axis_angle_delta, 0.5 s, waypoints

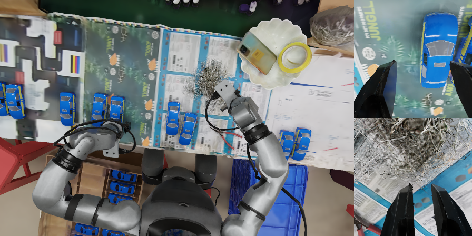R 304 -148 26, 0 0 -100, 73 -69 0, 19. L 188 230 75, 3 2 -100, 0 100 2, 55. Camera 363 53 804, -18 -2 -98, 12 -99 0

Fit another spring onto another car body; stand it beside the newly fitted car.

right position: -0.3 0.0 -1.4; rotation: 0.34 0.93 -0.10 0.5; gripper: 1.9
left position: 1.0 -16.2 0.7; rotation: -0.07 0.73 0.68 2.9; gripper: 5.5
